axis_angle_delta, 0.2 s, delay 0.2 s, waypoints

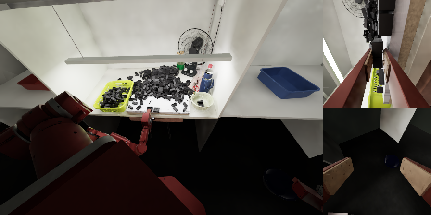R 592 -396 -26, 76 2 -65, 2 -100 0, 74. L 416 505 18, 80 60 0, -1 1 -100, 15. Base. Head 42 50. Camera 110 51 663, 46 47 -75, 66 -75 -6

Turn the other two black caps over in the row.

right position: 0.0 0.0 0.0
left position: 0.5 -0.6 -0.8; gripper: 0.0
base: 0.0 0.0 0.0
